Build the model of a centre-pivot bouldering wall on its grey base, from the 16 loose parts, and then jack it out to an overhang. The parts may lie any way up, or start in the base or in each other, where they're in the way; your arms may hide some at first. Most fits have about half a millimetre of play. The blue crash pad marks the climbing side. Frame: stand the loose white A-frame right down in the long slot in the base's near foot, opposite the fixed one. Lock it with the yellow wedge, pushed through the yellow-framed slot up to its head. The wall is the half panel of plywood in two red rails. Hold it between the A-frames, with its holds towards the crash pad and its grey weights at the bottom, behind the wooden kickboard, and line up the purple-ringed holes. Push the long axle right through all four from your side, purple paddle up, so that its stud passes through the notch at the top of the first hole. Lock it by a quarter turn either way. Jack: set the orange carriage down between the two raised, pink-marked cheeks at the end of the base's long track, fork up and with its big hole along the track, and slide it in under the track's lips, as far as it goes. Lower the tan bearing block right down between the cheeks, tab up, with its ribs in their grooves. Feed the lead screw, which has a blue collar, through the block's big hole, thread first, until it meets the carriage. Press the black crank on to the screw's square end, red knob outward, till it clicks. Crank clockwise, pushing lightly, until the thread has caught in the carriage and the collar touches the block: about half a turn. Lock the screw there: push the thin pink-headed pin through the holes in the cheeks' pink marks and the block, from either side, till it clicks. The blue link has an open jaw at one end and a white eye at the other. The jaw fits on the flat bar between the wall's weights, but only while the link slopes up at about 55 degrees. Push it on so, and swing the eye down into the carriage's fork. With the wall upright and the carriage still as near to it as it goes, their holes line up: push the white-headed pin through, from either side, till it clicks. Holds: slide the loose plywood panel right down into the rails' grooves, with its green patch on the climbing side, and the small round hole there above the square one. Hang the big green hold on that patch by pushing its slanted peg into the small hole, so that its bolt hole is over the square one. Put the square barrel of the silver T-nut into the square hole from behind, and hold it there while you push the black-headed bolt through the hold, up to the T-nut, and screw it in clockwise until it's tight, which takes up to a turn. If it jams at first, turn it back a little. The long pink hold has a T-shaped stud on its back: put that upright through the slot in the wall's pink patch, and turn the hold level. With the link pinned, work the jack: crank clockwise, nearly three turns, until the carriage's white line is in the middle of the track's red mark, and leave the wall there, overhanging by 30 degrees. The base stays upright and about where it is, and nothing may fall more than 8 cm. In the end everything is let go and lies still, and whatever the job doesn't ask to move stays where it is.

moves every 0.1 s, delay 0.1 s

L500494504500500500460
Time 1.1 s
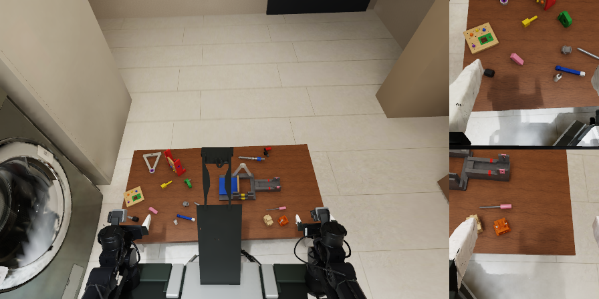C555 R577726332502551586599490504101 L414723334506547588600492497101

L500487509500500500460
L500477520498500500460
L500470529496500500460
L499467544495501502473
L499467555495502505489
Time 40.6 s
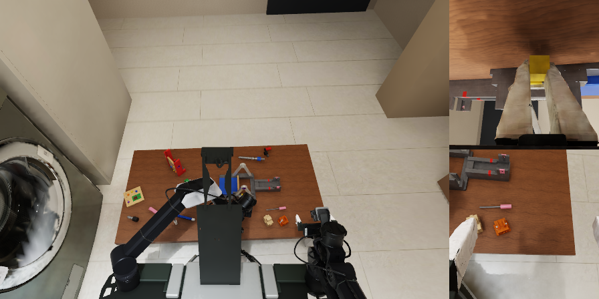C555 R577726332502551586599490504101 L514788366511588546402503518015

L503502500500492501490
L505501500500488501490
L505501501501489502490
L505501503501491501490
L504501503500494500490
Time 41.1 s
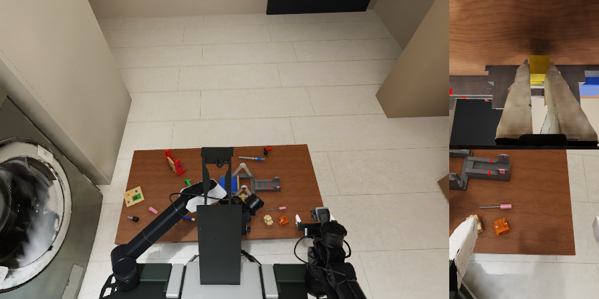C555 R577726332502551586599490504101 L516788367503588547400502501015

L503501501
L502501500
hold
hold
hold
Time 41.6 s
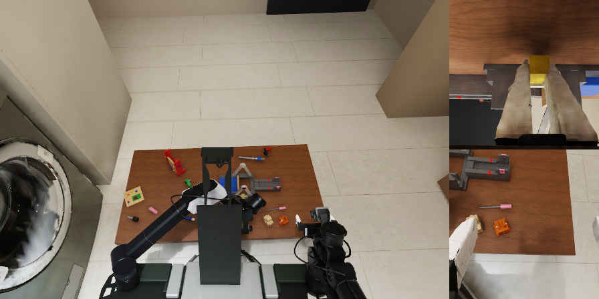C555 R577726332502551586599490504101 L517788367501588547400502499015

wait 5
L500501504500500500508
L499502507
L499501511
L499500513
L499500512
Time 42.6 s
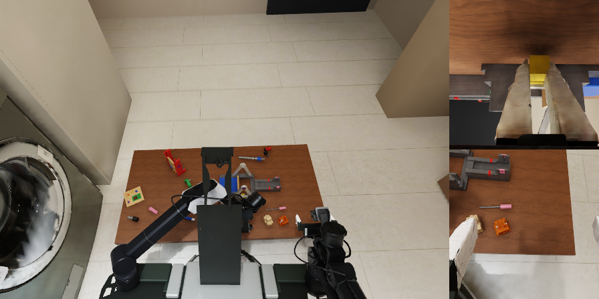C555 R577726332502551586599490504101 L517788370501588548400502499016

L499501512
L499501511
L499501510
L499501506
L499501502
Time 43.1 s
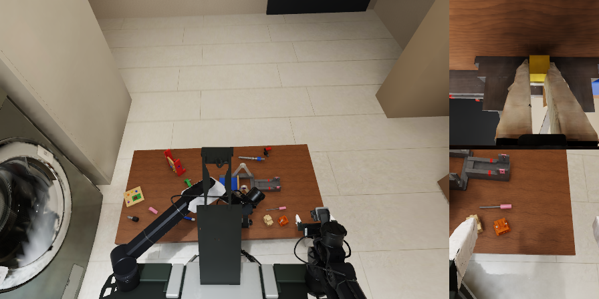C555 R577726332502551586599490504101 L517788374501588548400502499016

L499501502
L499501502
L499501502
L499501503
L499501502
L499501502
L499501502
L499500502
L499500502
L499500502
hold
L499500502501499500514
L499500502501499500515
L499500498500501501509
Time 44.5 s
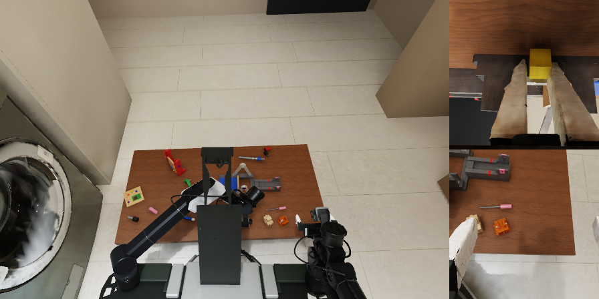C555 R577726332502551586599490504101 L516789376501588548400503498028

L502499495
R500494505500500500460 L502491491
R501488509500500500460 L503484487
R500479520498500500473 L504475484
R499473529496500501492 L503468485
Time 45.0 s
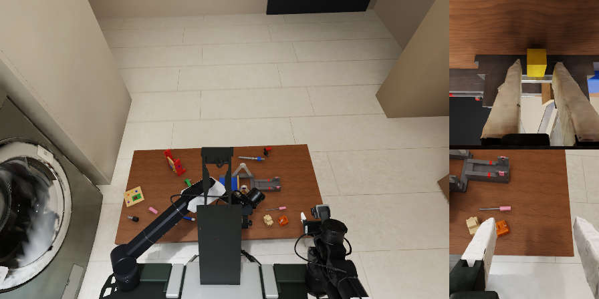C555 R577722336501552585599490504061 L516785372501588548400501499029

R499471544493500500500 L502459489498504503500
R498471555493499500500 L502452493495508506500
R495483561490498501500 L493444508493502504500
R490494562489496501500 L483439519492496501500
R478511558485492502500 L469444528491489497500
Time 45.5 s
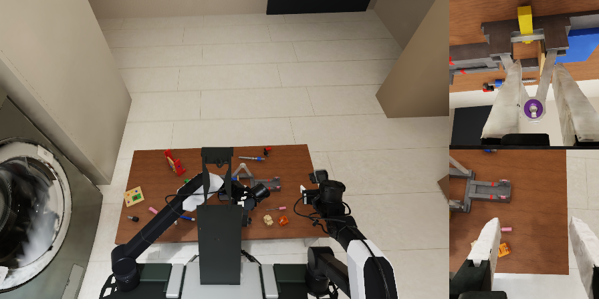C555 R576711361499563578599492508060 L512763370495592538400493504029

R470521554483491502500 L460451533491483495500
R460530544481489501500 L452461534491479494500
R453533537480487500500 L452466533492477493500
R447536526481485499500 L450470530492475492500
R444536520482486498500 L452473529493472491500
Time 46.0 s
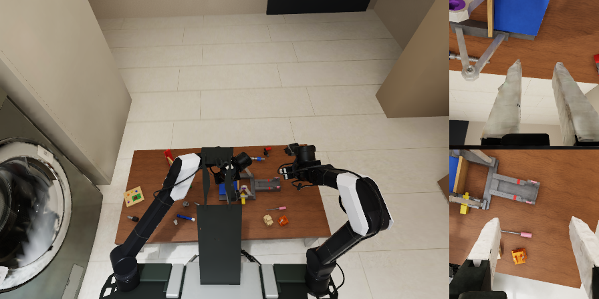C555 R557725382486584553596498528060 L492746383496598518405502468029

R442536509483485497500 L451474527494471491500
R440535504485484496500 L451475525495470491500
R440535495486484495500 L451474522495469491500
R439534489487483494500 L452473520496469490500
R440533482489483493500 L453472518497468489500
